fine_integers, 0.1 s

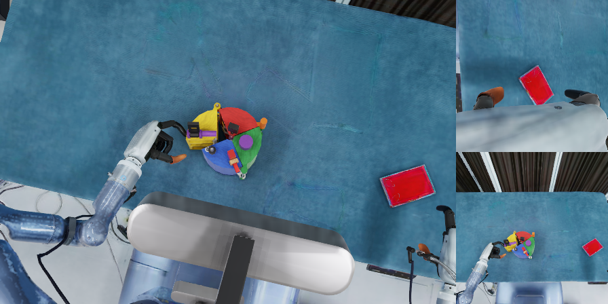R 314 -429 208, 44 29 -85, 89 -4 45, 83, tips 0 84 131, -8 154 136, -13 79 74, -29 85 66, -47 88 59. L 387 147 118, 14 -93 -33, 96 20 -16, 46, tips -1 96 120, 14 138 136, 23 76 92, 36 81 76, 55 87 71. Camera 216 -5 1103, 18 4 -98, 23 -97 0
31439,-42878,20781,20263,20879,8061,8293,-6,8374,13054,-802,15403,13629,-1286,7872,7383,-2889,8456,6572,-4662,8767,5899,38667,14663,11832,12025,16745,-10443,4562,-63,9638,12012,1428,13794,13581,2286,7604,9156,3643,8142,7555,5477,8725,7138

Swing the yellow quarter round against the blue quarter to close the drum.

31439,-42878,20795,20255,20880,8044,8870,-4,8432,13015,-807,15328,13640,-1286,7872,7383,-2889,8456,6572,-4658,8771,5884,37776,12877,11909,11198,16736,-10733,5284,-74,9687,11954,1429,13794,13581,2283,7601,9147,3643,8142,7555,5477,8725,7138
